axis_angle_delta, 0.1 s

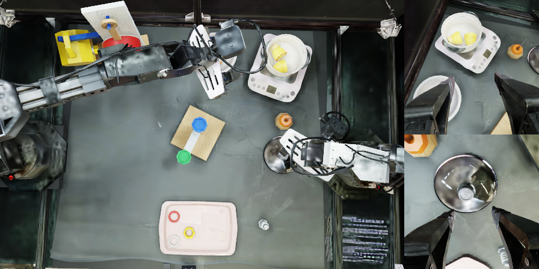R 13 -274 79, 0 1 -100, -64 -77 0, 46. L 229 -95 209, 23 -72 -66, -95 -32 2, 53. Camera 3 -17 860, 9 -1 -100, 3 -100 1

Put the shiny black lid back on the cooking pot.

right position: 0.0 0.0 0.0; rotation: -0.42 0.71 -0.56 0.1; gripper: 4.6
left position: -2.6 6.3 0.2; rotation: 0.95 0.27 0.17 5.8; gripper: 5.4
